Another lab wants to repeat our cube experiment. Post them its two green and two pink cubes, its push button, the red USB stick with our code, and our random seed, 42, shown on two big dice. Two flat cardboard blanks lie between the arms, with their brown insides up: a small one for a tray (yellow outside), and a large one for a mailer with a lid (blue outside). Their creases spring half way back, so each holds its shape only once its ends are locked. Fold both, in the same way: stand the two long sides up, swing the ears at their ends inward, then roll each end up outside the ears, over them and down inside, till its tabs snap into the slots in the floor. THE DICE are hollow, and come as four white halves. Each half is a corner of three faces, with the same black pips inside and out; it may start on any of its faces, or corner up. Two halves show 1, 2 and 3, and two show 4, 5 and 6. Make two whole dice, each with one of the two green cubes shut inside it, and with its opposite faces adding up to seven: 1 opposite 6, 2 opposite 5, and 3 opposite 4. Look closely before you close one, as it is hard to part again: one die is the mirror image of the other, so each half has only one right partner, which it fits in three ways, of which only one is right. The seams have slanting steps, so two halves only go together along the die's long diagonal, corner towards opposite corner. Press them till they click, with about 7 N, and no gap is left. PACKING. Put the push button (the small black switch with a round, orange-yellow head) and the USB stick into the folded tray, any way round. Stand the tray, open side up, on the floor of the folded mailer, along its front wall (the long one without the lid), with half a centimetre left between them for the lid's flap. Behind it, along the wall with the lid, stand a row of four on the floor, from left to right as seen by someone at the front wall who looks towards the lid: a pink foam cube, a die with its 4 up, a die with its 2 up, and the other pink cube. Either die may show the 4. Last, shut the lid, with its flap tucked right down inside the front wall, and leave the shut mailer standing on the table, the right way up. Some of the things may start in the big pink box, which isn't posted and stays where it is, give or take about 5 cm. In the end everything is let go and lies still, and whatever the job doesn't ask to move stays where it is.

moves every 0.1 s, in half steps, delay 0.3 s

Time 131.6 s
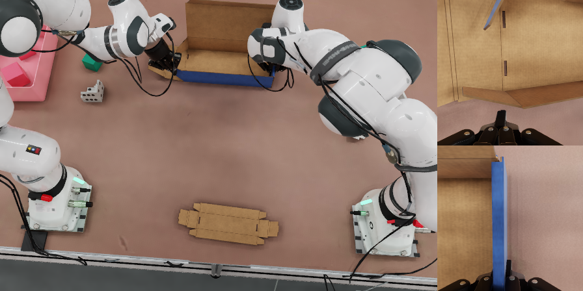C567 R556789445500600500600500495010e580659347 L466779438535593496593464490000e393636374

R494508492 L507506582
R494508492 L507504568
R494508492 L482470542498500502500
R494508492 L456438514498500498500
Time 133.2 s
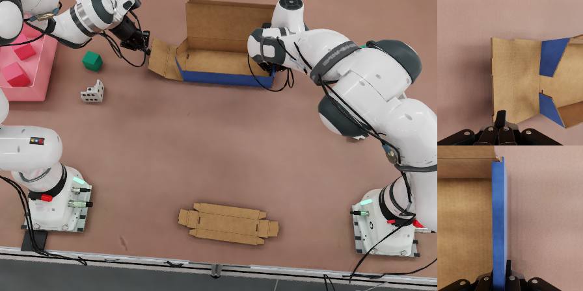C567 R556789445500600500600500495010e580659347 L440773457547588497588453492000e382636377

R494508492 L494542488
R494508492 L496536492
R494508492 L496528494
R494508492 L498522498502502500500
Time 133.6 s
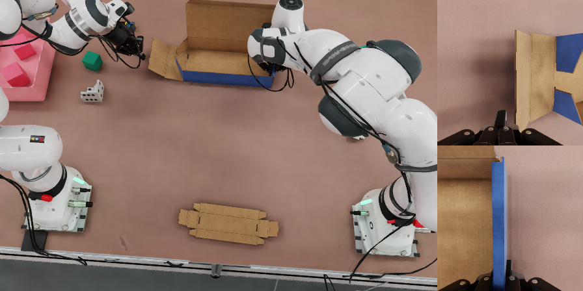C567 R556789445500600500600500495010e580659347 L436779455549587495587451493000e380638379

R494508492 L498520498
R494508492 L498520500502500498500
R494508492 L496518502
R494508492 L496514502
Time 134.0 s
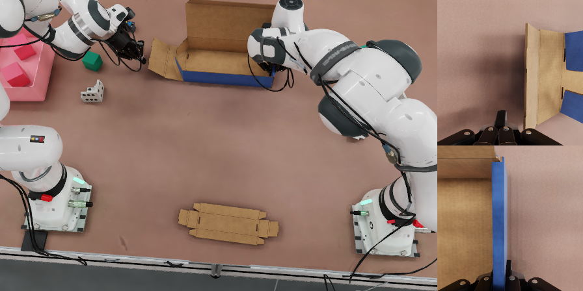C567 R556789445500600500600500495010e580659347 L436783455549587495587451493000e380640382

R494508492 L496508502
R494508492 L496504502
R494508492 L496502502
R494508492 L496500500
